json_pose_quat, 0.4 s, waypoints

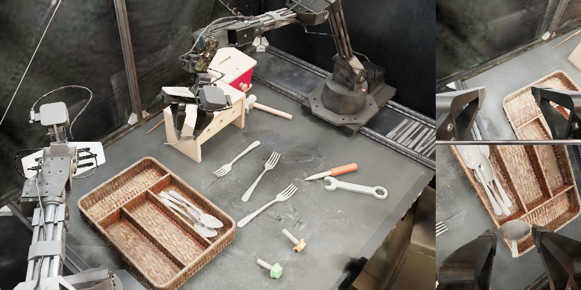R 106 96 214, -12 43 -90, 42 84 34, 34. L 229 330 220, 66 -38 -65, -50 -87 0, 60. Camera -464 611 917, 49 -53 -69, -74 -67 0
{"right": {"position": [0.106, 0.096, 0.214], "rotation": [0.105, -0.201, -0.953, -0.203], "gripper": 0.034}, "left": {"position": [0.229, 0.330, 0.220], "rotation": [0.109, 0.879, -0.233, 0.402], "gripper": 0.060}}

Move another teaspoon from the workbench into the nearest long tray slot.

{"right": {"position": [0.044, 0.146, 0.114], "rotation": [-0.060, -0.126, -0.971, -0.195], "gripper": 0.000}}
